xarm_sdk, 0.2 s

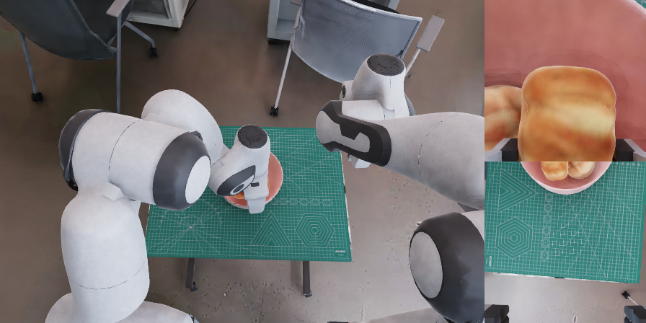R 476 -205 271, 0 0 -100, 100 10 0, 77. L 423 39 79, 1 0 -100, -98 -20 -1, 56. Camera -40 42 1120, 46 2 -89, 5 -100 0
right.set_servo_cartesian([476.1, -205.4, 271.1, -179.9, -0.1, 95.5])
right.set_gripper_position(843)
left.set_servo_cartesian([422.7, 38.9, 79.5, -179.7, 0.0, -78.4])
left.set_gripper_position(606)

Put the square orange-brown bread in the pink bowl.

right.set_servo_cartesian([475.9, -205.6, 271.2, -179.8, -0.1, 95.5])
right.set_gripper_position(850)
left.set_servo_cartesian([422.7, 38.9, 90.0, -179.7, 0.0, -78.4])
left.set_gripper_position(754)
